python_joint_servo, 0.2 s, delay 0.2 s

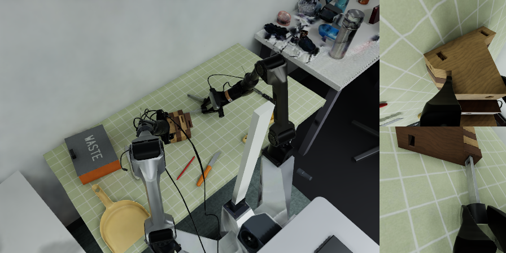R joints -13 114 -43 -85 -44 5, 374 -227 25, 48 59 -65, 87 -35 33, 28. L joints -30 112 -66 -71 29 -27, 361 -15 83, 25 -67 -70, 76 -32 57, 64. Camera -321 443 1147, 47 -39 -79, -64 -77 0
right.servo_j([-0.228, 1.995, -0.754, -1.482, -0.776, 0.081])
right.gripper.move(0.028)
left.servo_j([-0.527, 1.957, -1.159, -1.240, 0.514, -0.476])
left.gripper.move(0.064)

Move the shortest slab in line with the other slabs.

right.servo_j([-0.200, 2.000, -0.758, -1.444, -0.763, 0.071])
right.gripper.move(0.016)
left.gripper.move(0.053)
